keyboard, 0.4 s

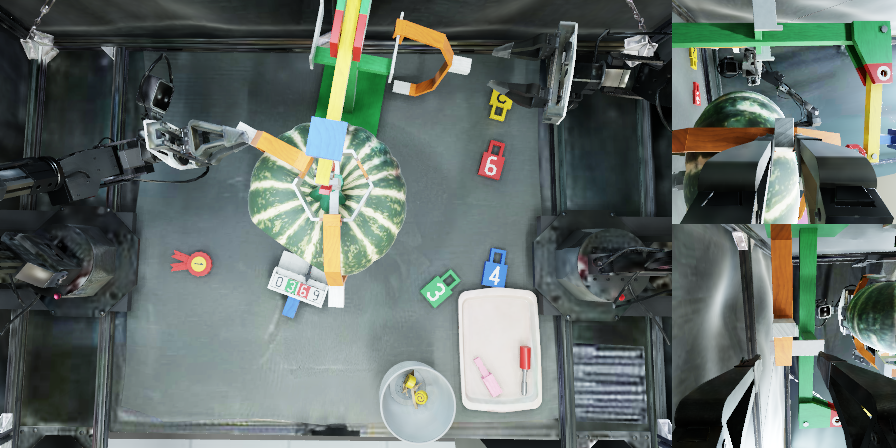R 259 683 311, -95 25 17, -17 0 -98, 44. L -137 634 182, 97 -16 17, -16 -99 -5, 14. Camera 853, 0 100 9, 100 0 0

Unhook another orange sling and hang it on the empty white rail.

L> a14 r9 w8 x12
